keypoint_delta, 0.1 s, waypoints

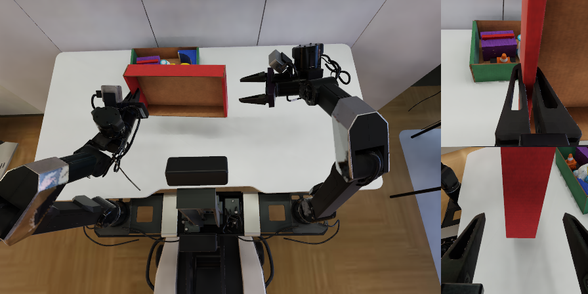R 68 600 366, -97 23 3, 10 26 96, 75. L -253 636 381, 11 25 96, 99 -10 -8, 9. Camera 820, 0 95 31, 100 0 0

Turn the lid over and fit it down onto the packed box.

R479510501500499495501501503 L500500500491502500509501499
